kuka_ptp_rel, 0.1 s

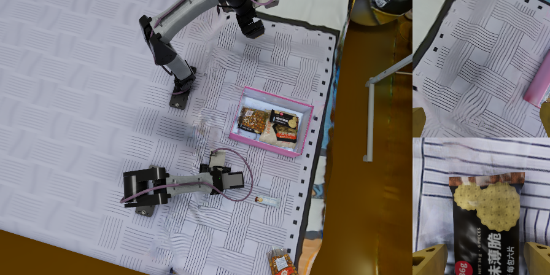R joints 21 94 47 -39 -20 -76, 227 -80 18, -6 35 -94, 99 15 -1, 65. L joints 44 76 99 -82 7 11, 218 407 321, 44 26 -86, 51 -86 0, 94. Camera 215 -168 1097, -5 19 -98, 96 27 0

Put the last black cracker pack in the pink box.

R: PTP_REL {A1 0.01, A2 -0.01, A3 -0.04, A4 0.06, A5 0.01, A6 0.00}
R: GRIP(66.5)
